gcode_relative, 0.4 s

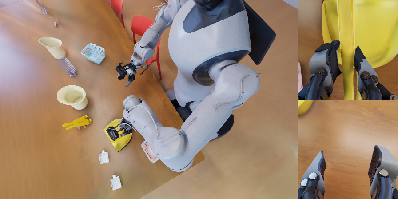R 375 -132 152, 67 36 -64, 47 -88 0, 69. L 438 178 105, 41 19 -89, 40 -92 -1, 20. Camera 335 412 969, -11 -42 -90, -97 25 0

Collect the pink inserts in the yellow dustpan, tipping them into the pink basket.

T1 G91 G1 X0.0 Y0.0 Z0.0 A0.0 B0.0 C0.0 S70.2
T2 G91 G1 X-5.3 Y-31.1 Z-7.6 A-0.1 B0.5 C-0.2 S0.0
